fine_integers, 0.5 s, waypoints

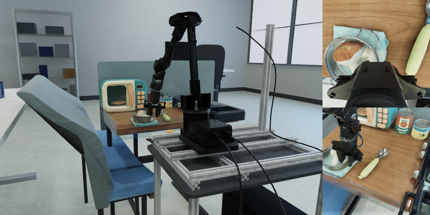R 246 75 36, -3 15 -99, 7 -99 -16, 27. Camera -755 377 278, 93 -31 -20, -32 -95 0
24550,7500,3632,-29839,-1039,335,2695

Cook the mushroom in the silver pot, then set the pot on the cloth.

26434,1485,6518,-30687,1073,-2719,4019
